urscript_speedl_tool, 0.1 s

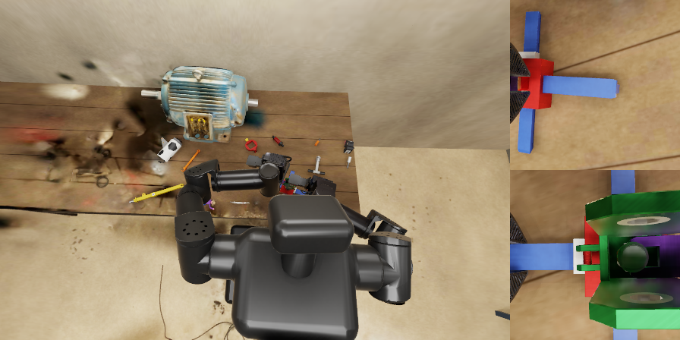R 276 1153 209, 1 100 0, 35 0 94, 24. L 125 1063 265, 20 98 -7, 30 1 95, 13. Camera 1179, 0 96 29, 100 0 0

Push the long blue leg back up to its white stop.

speedl(in_tool([0.000, 0.000, 0.000, 0.00, 0.00, 0.00]), a=5) # right
rq_move(255) # right
speedl(in_tool([0.005, -0.001, -0.002, 0.02, 0.02, 0.00]), a=5) # left
rq_move(255) # left
